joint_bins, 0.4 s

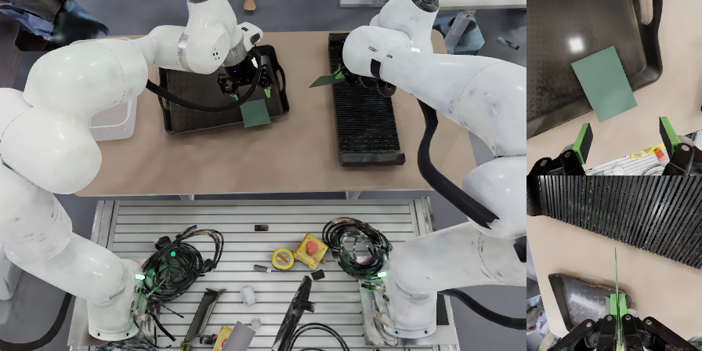R joints 16 -11 -1 -135 21 140 73, 517 -230 171, 21 30 -93, -92 -27 -29, 2. L joints -24 12 -11 -111 -17 126 -22, 479 10 120, -9 -28 -95, -1 -96 29, 84. Camera -167 -26 1038, 40 1 -92, -1 -100 -2

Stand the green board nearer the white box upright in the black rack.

116 138 126 147 103 100 159 0 117 144 134 147 158 113 83 255
